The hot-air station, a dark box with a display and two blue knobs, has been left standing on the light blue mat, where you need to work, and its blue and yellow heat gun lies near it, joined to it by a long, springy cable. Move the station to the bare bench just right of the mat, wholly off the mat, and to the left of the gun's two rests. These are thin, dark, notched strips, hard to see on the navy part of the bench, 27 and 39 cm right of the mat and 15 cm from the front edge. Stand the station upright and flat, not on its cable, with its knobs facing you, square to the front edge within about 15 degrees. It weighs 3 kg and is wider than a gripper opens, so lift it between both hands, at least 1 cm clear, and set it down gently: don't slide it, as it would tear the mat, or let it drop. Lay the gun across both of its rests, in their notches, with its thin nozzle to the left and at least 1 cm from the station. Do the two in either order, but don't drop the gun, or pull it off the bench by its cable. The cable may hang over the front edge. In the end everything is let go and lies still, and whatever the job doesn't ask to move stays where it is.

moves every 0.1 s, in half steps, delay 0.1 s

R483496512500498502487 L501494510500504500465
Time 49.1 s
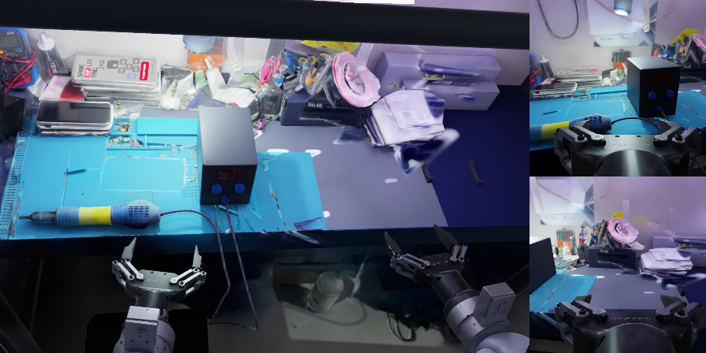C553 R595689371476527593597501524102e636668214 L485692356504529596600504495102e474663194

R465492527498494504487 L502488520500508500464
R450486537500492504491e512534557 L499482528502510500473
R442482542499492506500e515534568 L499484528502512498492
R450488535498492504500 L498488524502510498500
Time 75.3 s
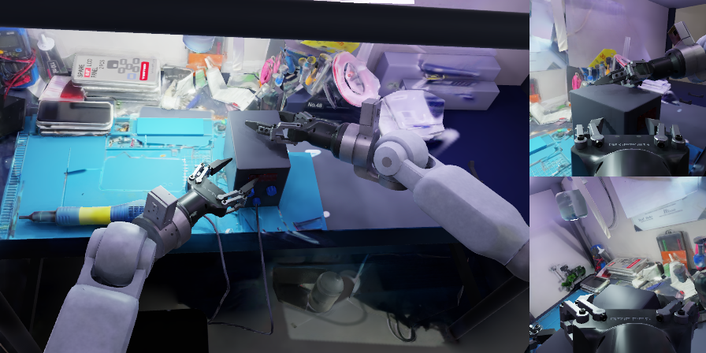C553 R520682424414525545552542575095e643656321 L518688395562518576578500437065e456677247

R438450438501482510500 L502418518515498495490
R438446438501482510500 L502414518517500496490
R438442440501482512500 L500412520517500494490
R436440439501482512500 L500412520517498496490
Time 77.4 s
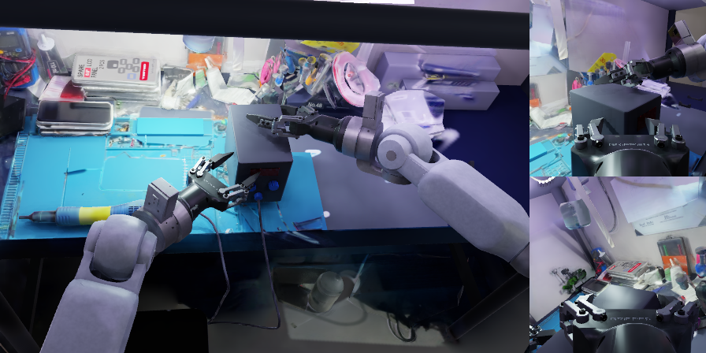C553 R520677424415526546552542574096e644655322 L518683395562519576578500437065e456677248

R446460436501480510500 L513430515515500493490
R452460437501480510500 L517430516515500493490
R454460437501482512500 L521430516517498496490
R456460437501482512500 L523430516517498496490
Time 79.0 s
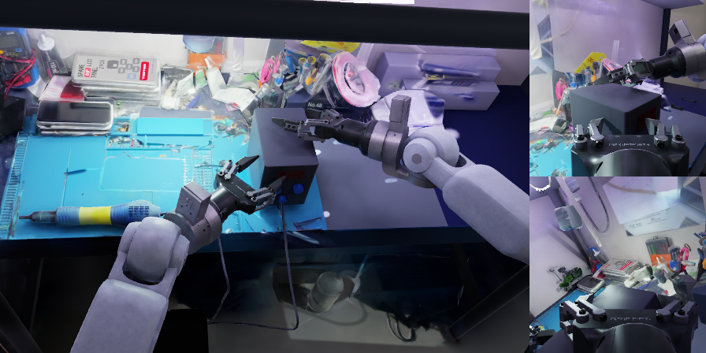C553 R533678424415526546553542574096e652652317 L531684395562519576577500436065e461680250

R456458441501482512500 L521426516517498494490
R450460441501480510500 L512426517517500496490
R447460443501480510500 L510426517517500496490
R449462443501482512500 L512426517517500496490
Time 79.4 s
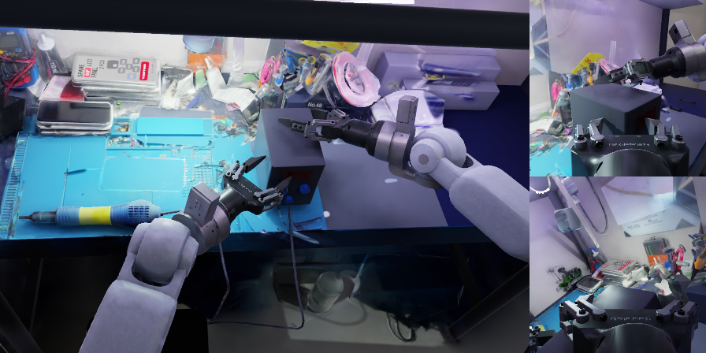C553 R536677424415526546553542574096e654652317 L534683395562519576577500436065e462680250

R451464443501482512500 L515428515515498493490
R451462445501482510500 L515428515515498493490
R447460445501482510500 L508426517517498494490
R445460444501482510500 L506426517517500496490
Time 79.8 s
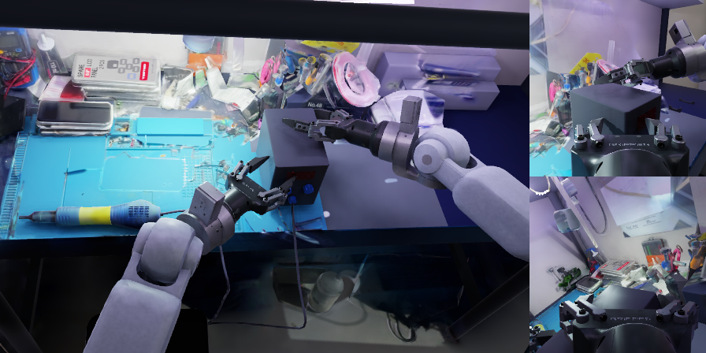C553 R538678424415526546553542574096e655652316 L536683395562519576577500436065e463681251

R443460444501482512500 L504426517517500496490
R443460446501482512500 L502426516517498494490
R441460446501482512500 L502428516515498493490
R441460446501482512500 L502428516515498493490
R441462444501482510500 L502428516517498494490
R441462444501482510500 L502428516517498494490
R441462444501482512500 L502428516515500493490
R441462444499482512500 L502428516515500495490
R441462444499482510500 L502428516517498496490
R441462446501482510500 L502428516517498494490
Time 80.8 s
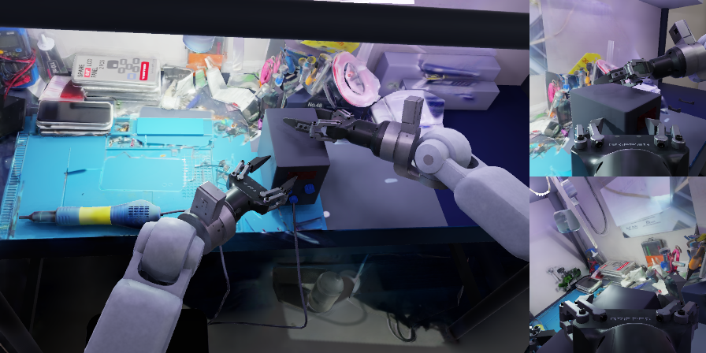C553 R538677424415526547553542574096e655652316 L536683395563519576577500436065e463681251

R439462444501482510500 L500428516517498494490
R439462444501482510500 L500428516517498494490
R441462446501480512500 L505428515517498494490
R441460446501480512500 L509428513517498494490
R447460447501482510500 L511428513517498494490
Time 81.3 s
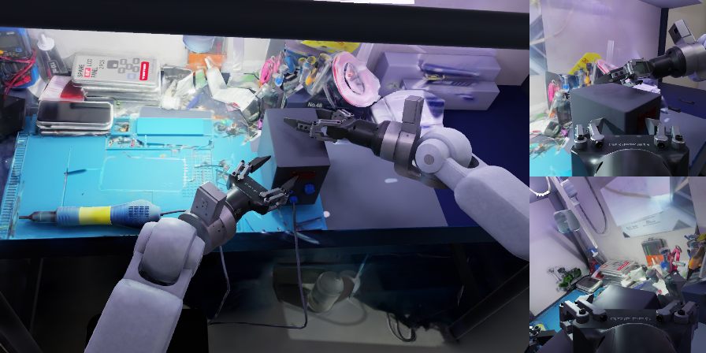C553 R538677424415526546553542574096e655651316 L536683395562519576577500436065e463681251

R451462447501482510500 L513430513515500493490
R455464447501482510500 L517430514515500493490
R457464450501482510500 L519430514517500494490
R461464450501484510500 L523428514517500494490
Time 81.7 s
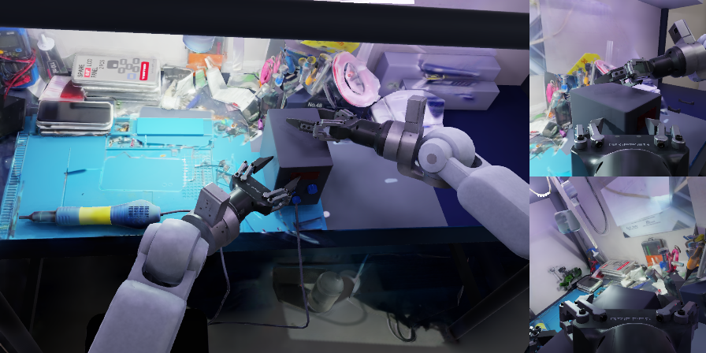C553 R540677423415526546552542574096e656651315 L538683395562519576577500437065e464681251

R463462450501484510500 L523428514515500493490
R465462450501484512500 L525426514515500493490
R464462452501484512500 L525426514517500494490
R464462452501484512500 L525426514517500494490
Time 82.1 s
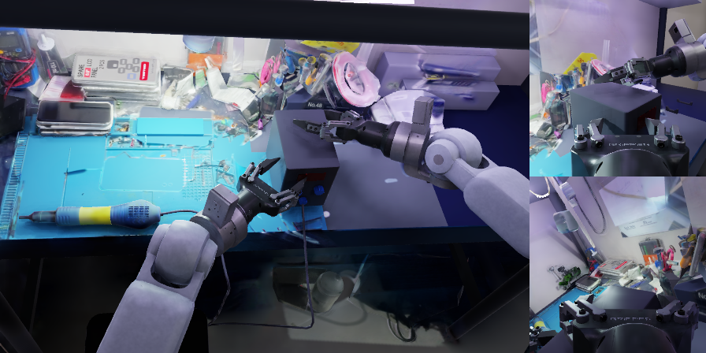C553 R543677423415526546553542574096e658650315 L541684395562519576577500437065e466682251

R464462452501484510500 L527426515517500494490
R461462452501484510500 L523424516515500493490
R461462452501484510500 L521424516515500493490
R463462452501484512500 L523426514517500494490
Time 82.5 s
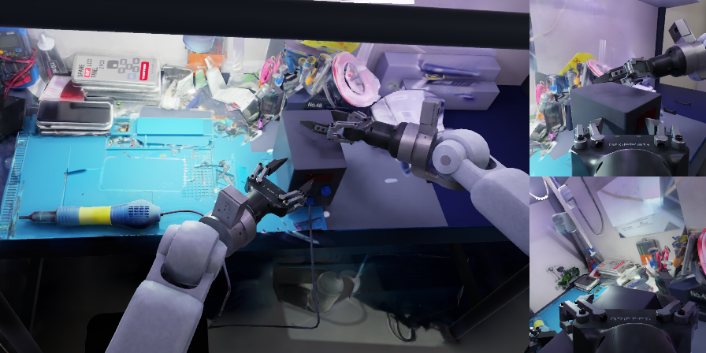C553 R547677424415526546553542574096e660649313 L545684395563519576577500436065e468683252

R464462452501484512500 L525426514517500494490
R464464454501484510500 L525426514515500493490
R460464454501482510500 L521424516515500493490
R462464454501484510500 L521424516517500494490
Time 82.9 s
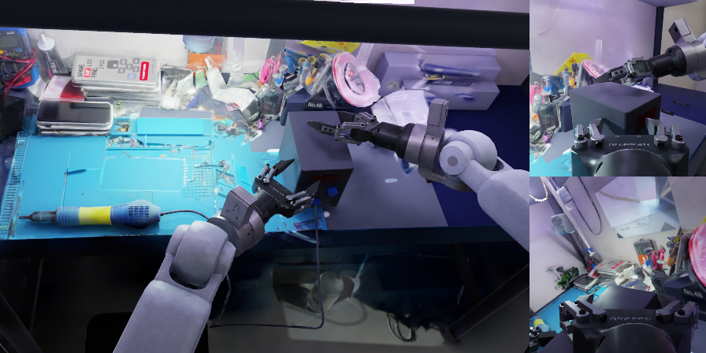C553 R550677423415526546553542574096e662649312 L548684395563519576577500436065e469683253

R464464454501484510500 L523424514517500494490e500498522
R466464454501484510500 L525426514515500493490e498498524
R466464454501484512500 L525426514515500493490
R460466456501484512500 L519426514515500493490
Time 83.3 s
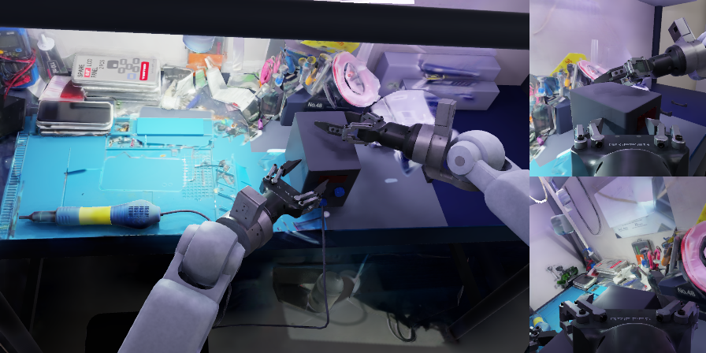C553 R554677423415526546553542574096e663647311 L552684395563519576577500436065e470683254

R462466456501484510500 L521426514515500491490
R464466456501484510500 L523426516517500492490
R468466457501484510500 L526426517517500494490
R468468459501484510500 L525426516515500493490e499498526
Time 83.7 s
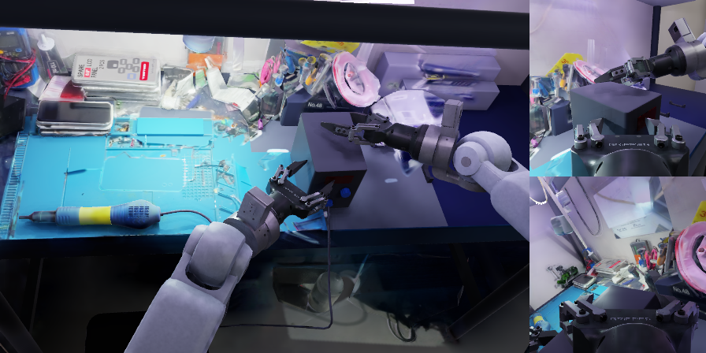C553 R557677423415526546553542574096e665647310 L555684395563519575577501436065e470683255

R464468458501484512500 L521426516515500491490e495496526
R464470458499486510500 L521426514515500493490
R466470458499486510500 L523428514515500493490
R468468459501486510500 L525426514515500491490
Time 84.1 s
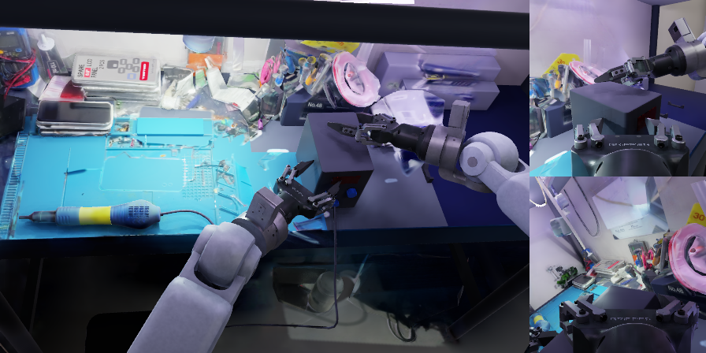C553 R560677423415526546553542574096e666646310 L558684395563519575577500436065e470683257

R470466459501484510500 L525424516515500491490
R464468460501484510500 L521426516515500491490e498496524
R464468460501486510500 L521426516515500491490e495496526
R466468460501486510500 L521426516517500494490
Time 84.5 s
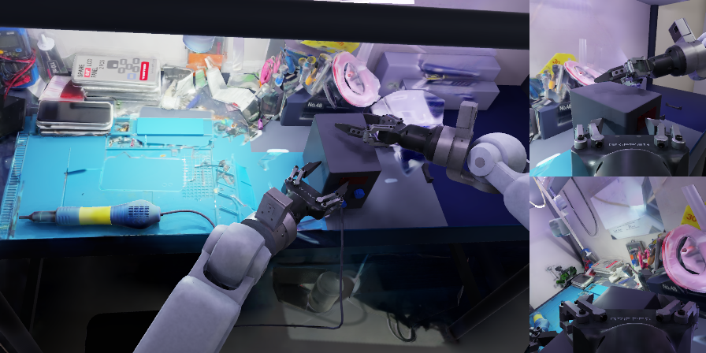C553 R564677423415526546553542574096e668645308 L561684395563519575577500436065e471683258

R470468459501484510500 L525426514517500492490
R470468461501484510500 L525424516515500491490
R466468462501486510500 L521424516515500491490
R466468462501486510500 L520422518515498491490e497496528
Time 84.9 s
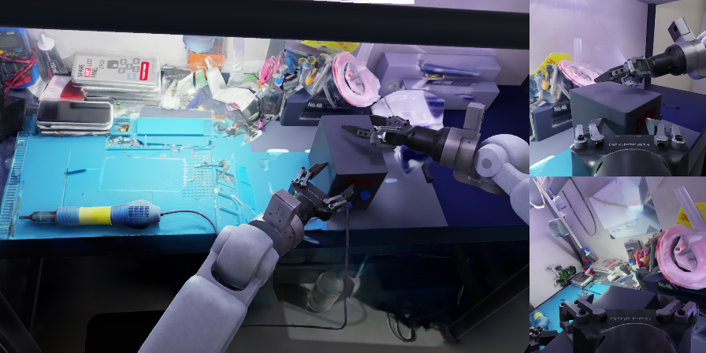C553 R567677423415526546553542573096e669644307 L565684395563519575576500436065e471683260

R468468463501486510500 L523424516515498491490e497494528
R470468461501486510500 L523424516517500492490
R469470463501486510500 L523426516517500492490
R468470463501486510500 L521426516515500491490
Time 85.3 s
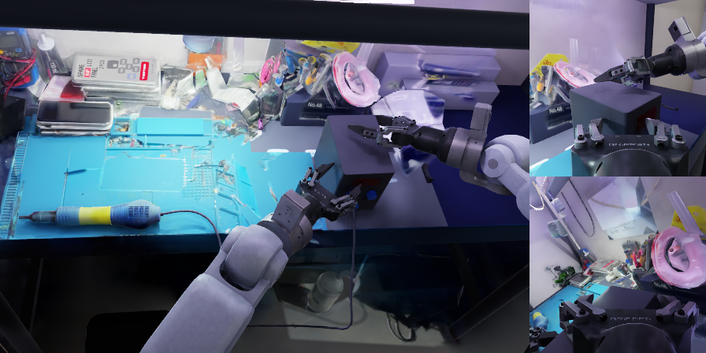C553 R570677423415526547553542573096e670643307 L568684394563519575577501436065e471683262

R467470465501486510500 L520424518515500491490
R469472465501486510500 L522424518515500491490e501496528
R469474465501486510500 L522426518515500491490e499494530
R465476464501484510500 L519430516515500491490
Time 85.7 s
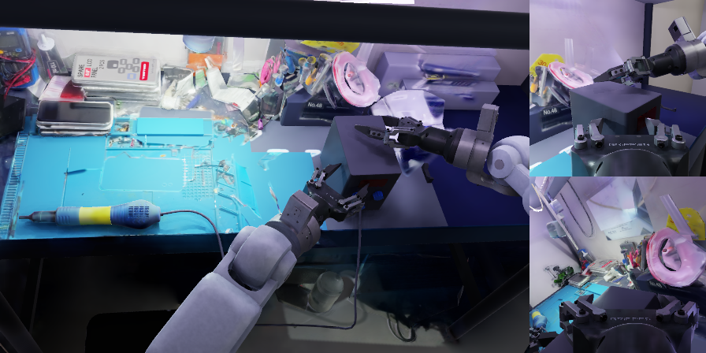C553 R574677423416526547554542573096e671643306 L572684395563519575576501436065e472683263

R463480464501484510500 L517432516515500489490
R461484464501486508500e492514499 L514436517515498489490
R457484466501486508500e490516499 L512436517515498491490e498494522
R453486465501486510500 L508438517515498491490e492492523
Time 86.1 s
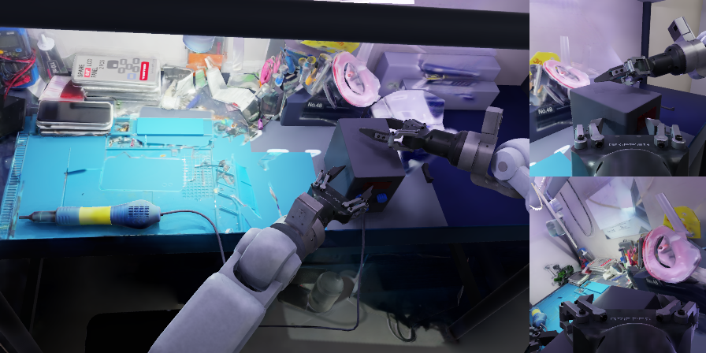C553 R576679423415526547553542573096e671643305 L574686394563519575576500435065e472683265

R451488465501486510500 L504438519515500491490
R449488465501486510500 L502440518515500489490
R449490465501486510500 L502442518515500491490
R451490465501486508500 L502444516513498491490
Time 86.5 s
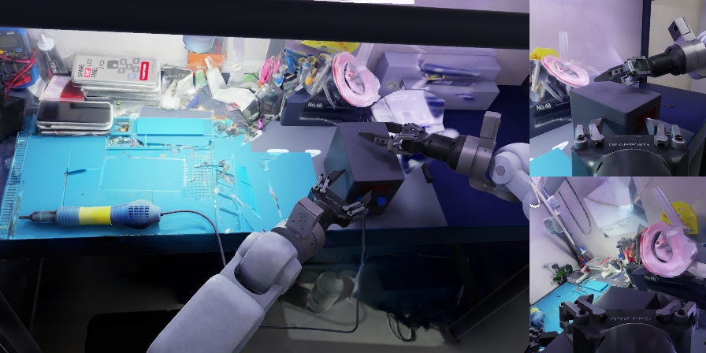C553 R577681423415525547553542573096e671645305 L574688394563519575576501435065e471682265

R453492463499486508500 L501450514511498493490
R453492463497486508500 L501458512509500495490e492494515
R453494465497486506500 L499464512509500495490e490494515
R455494465497486506500 L499464512509498495490
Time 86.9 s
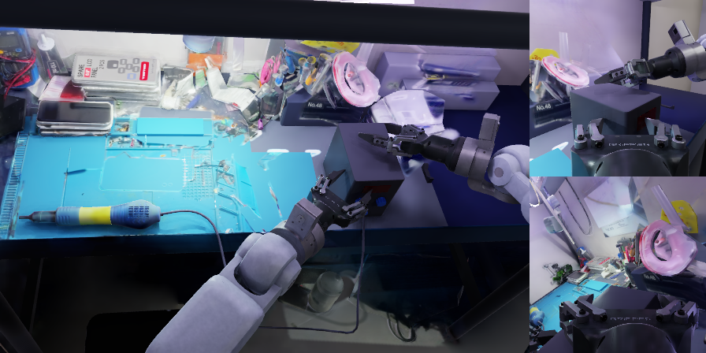C553 R577682423415525547553542574096e670645305 L574688394564518575576500435065e470682266

R457496466497488506500 L499470510506498497490
R459498468497488506500 L499476510
R463500470497488506500 L499482508504498498490
R465502470498490504500 L499486506
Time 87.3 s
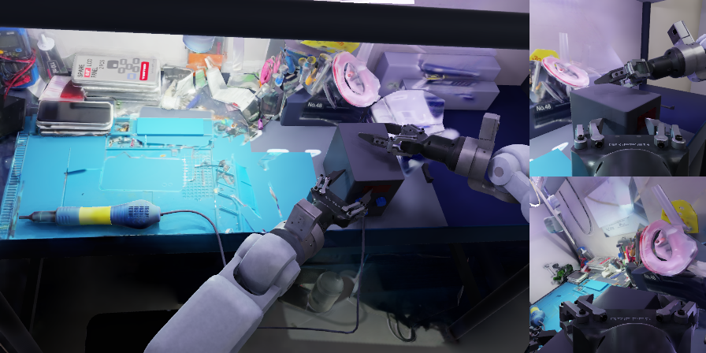C553 R577682423415525546553542574096e670645305 L574688394564517575576501435065e469682266

R467504473498490504500 L497492506502500498490e491496509
R467506473498490504500 L498494504e489494509
R467506473498490504500 L497494506
R467506473498490502500 L497492506
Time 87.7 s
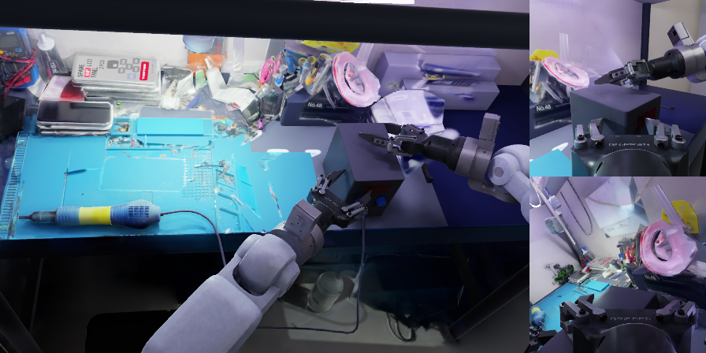C553 R577682423415524546552542574095e670645305 L574688394564517575576500435065e468681267

R467506473496492502500 L497492506
R467504473496492504500 L497492506
R467504473498490504500 L499492506
R467506471498490504500 L499492506
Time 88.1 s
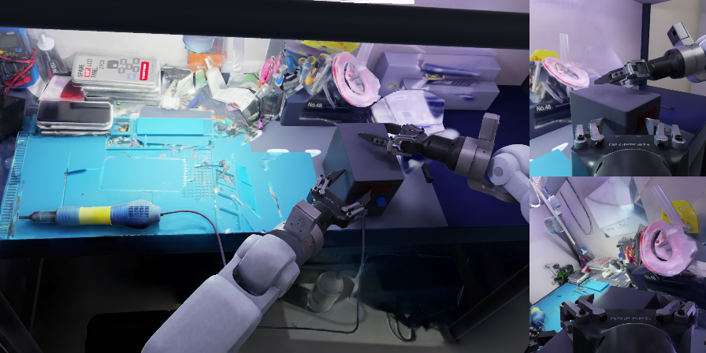C553 R577682423415525546552542574095e670645305 L574688394564517575576500435065e468681267

R467506471498490502500 L497492506
R467506473496490502500 L497492506
R467504473496490502500 L499492506
R467504473498492504500 L499492506
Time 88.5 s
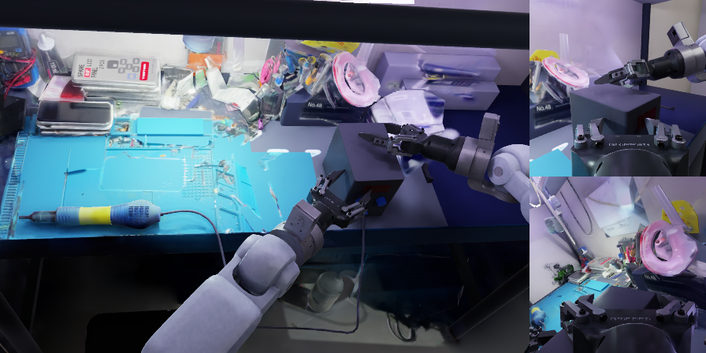C553 R577682423415525546552542574095e670645305 L574688394564517575576500435064e468681267

R467504471498492504500 L497492506
R467506471498490504500 L497492506
R467506471496490502500 L499492506
R467504471496490502500 L499492506
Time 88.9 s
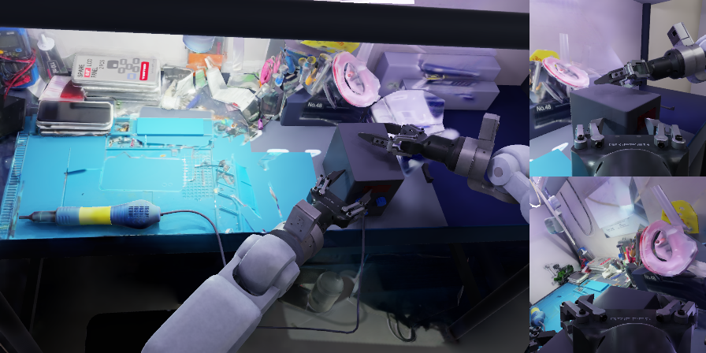C553 R577682423415524546552542574095e670645305 L574688394564517575576500435064e468681267

R478500482498492502514 L498494502500500500514
R487496493500496502500 L498496500500500500513
R495496506 L495500491500500500510
R510496521502500500500 L491506485
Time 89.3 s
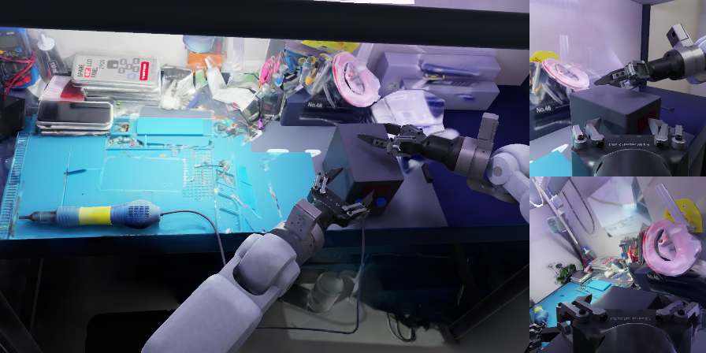C553 R576682423414524545551543575101e670645305 L574687394564516575576500435075e467681266

R516486520 L478504476
R513474509 L467496469
R510456499 L443492464498500504500
R509440493 L427490461497500506500
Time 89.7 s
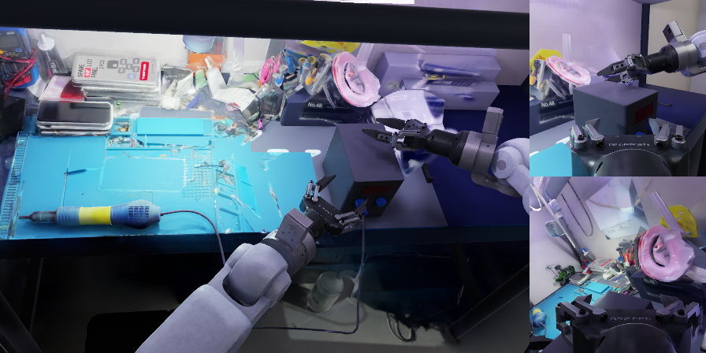C553 R578679425414524545551543574101e670644306 L569688389564518575576501435076e462679262

R500444482505502486500 L407490465496500520500
R491450473511502475500 L399494464493502533500
R474454455515498471500 L396486470492504535500
R467462451515498471500 L398486472493506533500
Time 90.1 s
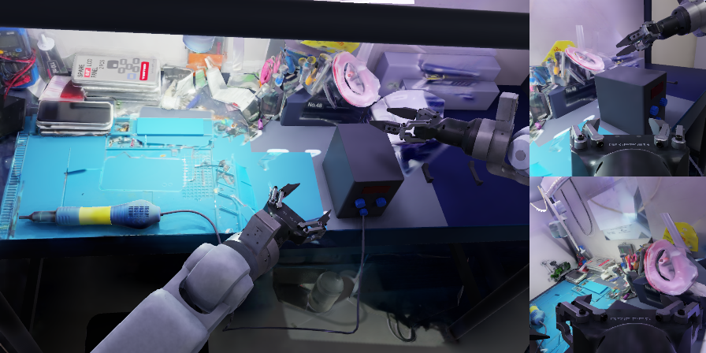C553 R578669422419532548557533575101e676638303 L549689382559532574575510435076e447671256

R458474442513498471500 L393490479493506531500
R452480437513498471500 L393494483493506529500
R446486432511496471500 L391496485493506529500
R444492432509494471500 L391498487493506529500e426398499
